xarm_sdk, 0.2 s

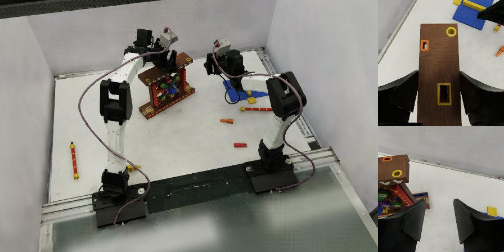R 458 -178 220, 95 27 -17, 27 -96 0, 49. L 479 0 227, 37 -78 -50, -90 -43 1, 69. Camera -595 162 1148, 61 -14 -78, -22 -98 0
right.set_servo_cartesian([457.5, -177.7, 220.3, -179.1, -80.1, 14.9])
right.set_gripper_position(490)
left.set_servo_cartesian([479.2, 0.2, 227.2, 179.3, -59.9, -64.0])
left.set_gripper_position(689)

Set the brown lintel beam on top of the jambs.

right.set_servo_cartesian([457.4, -177.8, 220.0, -179.1, -80.1, 14.9])
right.set_gripper_position(502)
left.set_servo_cartesian([487.0, 4.2, 226.2, 179.8, -59.8, -64.5])
left.set_gripper_position(277)
